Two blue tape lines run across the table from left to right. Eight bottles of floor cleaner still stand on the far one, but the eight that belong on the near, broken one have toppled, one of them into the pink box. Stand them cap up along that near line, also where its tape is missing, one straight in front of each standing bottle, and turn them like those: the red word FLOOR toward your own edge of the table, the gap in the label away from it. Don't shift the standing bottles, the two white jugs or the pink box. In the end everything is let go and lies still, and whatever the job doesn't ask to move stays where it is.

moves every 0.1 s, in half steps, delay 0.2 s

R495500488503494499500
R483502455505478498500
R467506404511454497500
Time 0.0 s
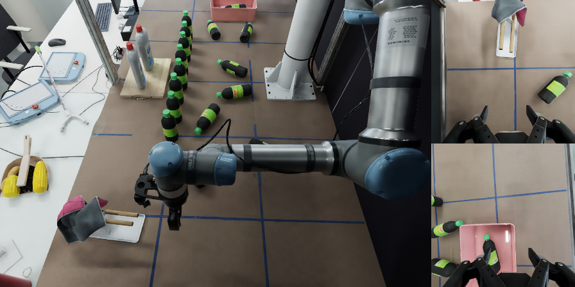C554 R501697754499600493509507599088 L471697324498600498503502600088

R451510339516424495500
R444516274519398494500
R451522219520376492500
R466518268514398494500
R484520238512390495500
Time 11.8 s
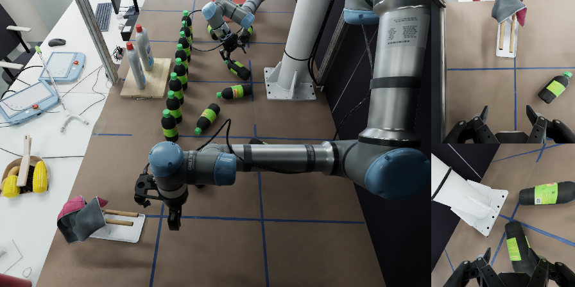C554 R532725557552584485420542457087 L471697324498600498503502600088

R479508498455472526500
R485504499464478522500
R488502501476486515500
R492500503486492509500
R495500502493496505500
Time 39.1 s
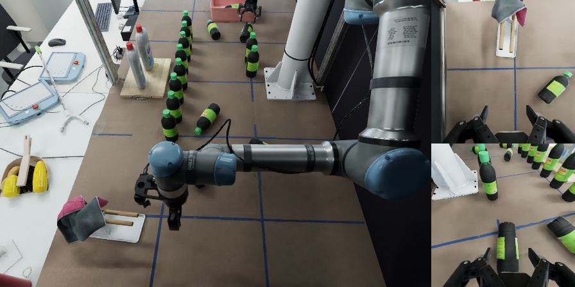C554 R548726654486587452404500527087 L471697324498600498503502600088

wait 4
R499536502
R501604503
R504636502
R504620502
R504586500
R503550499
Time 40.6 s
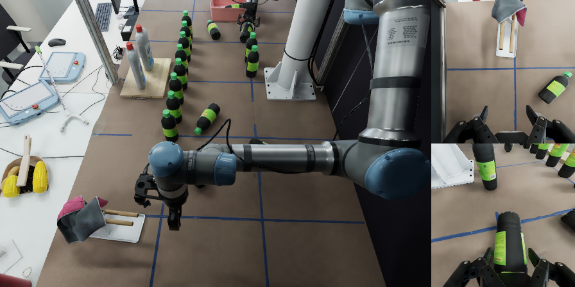C554 R549743654486587452404500527087 L471697324498600498503502600088

hold
hold
hold
R500498500500500500460
R500498500500500500460
R500498500500500500460
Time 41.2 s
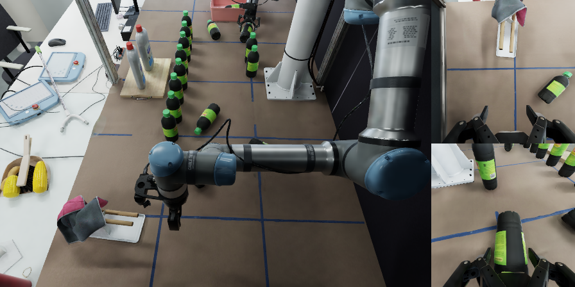C554 R549744654486587452404500527087 L471697324498600498503502600088

hold
R499498502500500500460
R498500504500500500460
R498500504500500500460
R499500502500500500460
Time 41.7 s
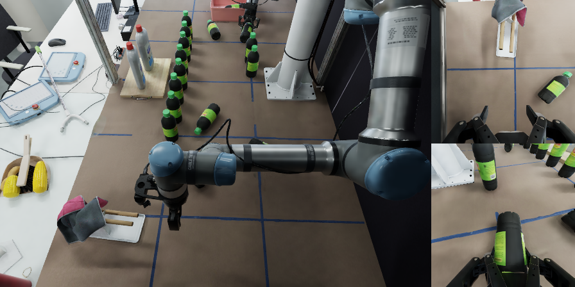C554 R549743653486586452404500527064 L471697324498600498503502600088

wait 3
R497496494501500498490
R488482476501502494490
R473460452500506487490
R459430424497510480490
R442396404496512473490
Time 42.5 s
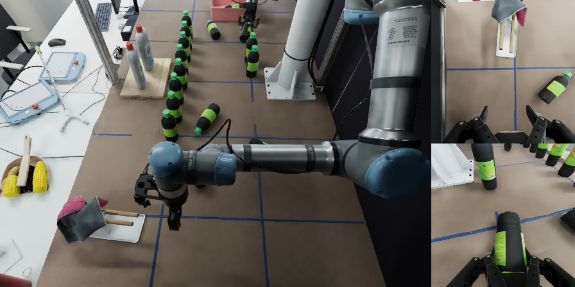C554 R548742653487587452404501528064 L471697324498600498503502600088

R433362395493514469490
R430336396493514467490
R437322406492514469490
R448330423492512473490
R462360444493510478490
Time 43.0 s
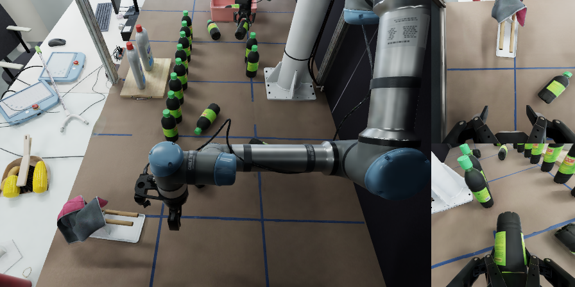C554 R539725639497587451407516534064 L471697324498600498503502600088

R477402463494506486490
R487440477496504491490
R492466485
R496482491
R497490492
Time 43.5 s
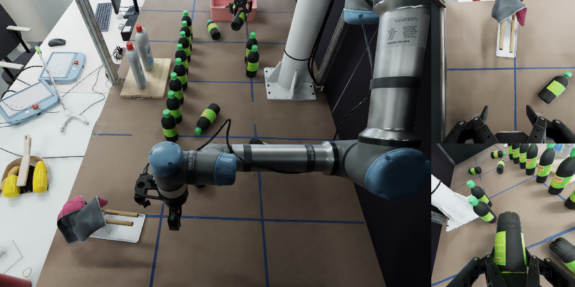C554 R535708633503586448410525537064 L471697324498600498503502600088

R498494495
R498496495
R500498496
hold
hold
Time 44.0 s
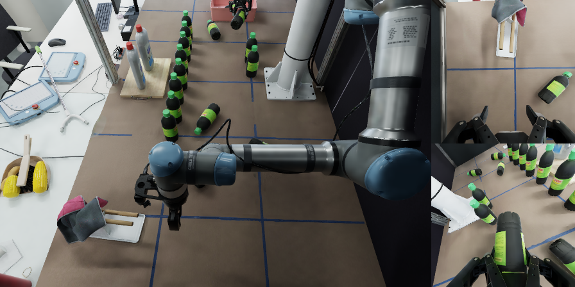C554 R534707632503585448411526537064 L471697324498600498503502600088

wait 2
R499504497
R493508487503500499490
R486514470505502496490
R477520449505502494490
R468526427509504491490
R464530404511504488490
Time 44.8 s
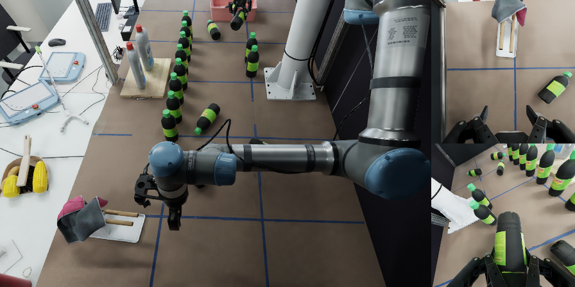C554 R534708629504586449411526537064 L471697324498600498503502600088

R459532384515506485490
R459530363516506482490
R462526344517506480490
R468518329520508479490
R474506317521508477490
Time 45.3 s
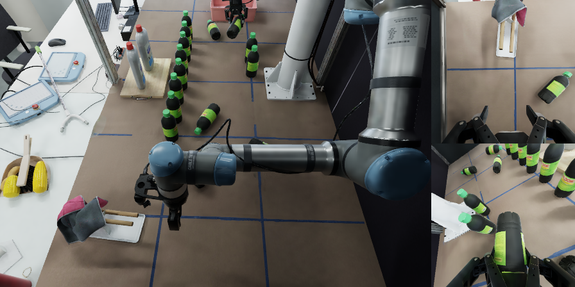C554 R528712613509589454414530541064 L471697324498600498503502600088

R482494310523508478490
R493480307524508476490
R505464306524508476490
R516450310525508477490
R526436317525508477490
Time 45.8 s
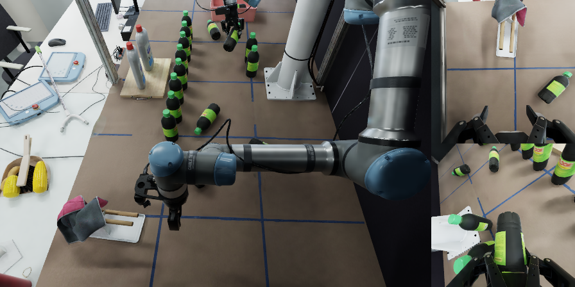C554 R524712584517592464420534549064 L471697324498600498503502600088

R536424327525508479490
R543414340525506479490
R549408354524506481490
R553404370521506482490
R554406388520506483490
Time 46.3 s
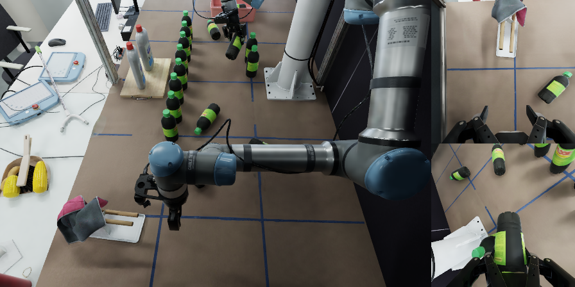C554 R529702558526593475425536556064 L471697324498600498503502600088

R551410407516504486490
R546420425515504488490
R540434442512502490490
R529450459508502493490
R520468474505502494490
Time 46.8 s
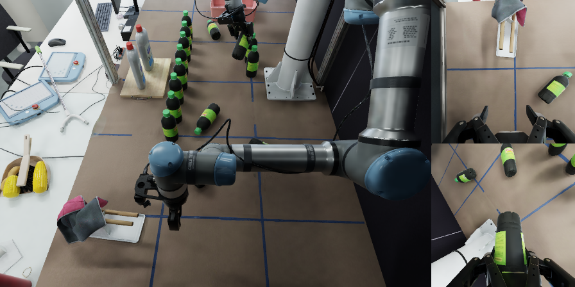C554 R536689543533593483430536561064 L471697324498600498503502600088

R512482486
R506492492
R502496496
hold
hold
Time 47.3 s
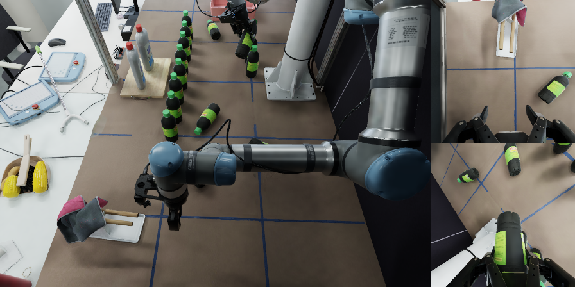C554 R539685540535593485431536563064 L471697324498600498503502600088

hold
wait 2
R498506499502500501490
R499524493507502495490
R499548484517504489490
R505578473527508478490
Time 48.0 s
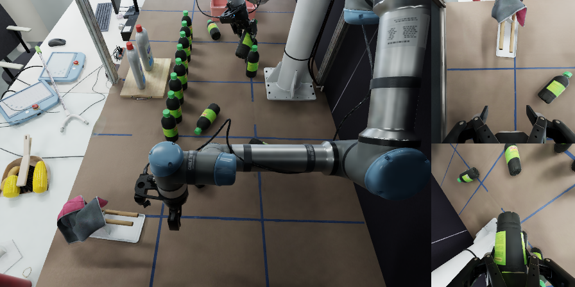C554 R539685539536592485431536563064 L471697324498600498503502600088

R512602464538510470490
R518622457547514462490
R526634455555518455490
R533636454562522451490
R541632456565526448490
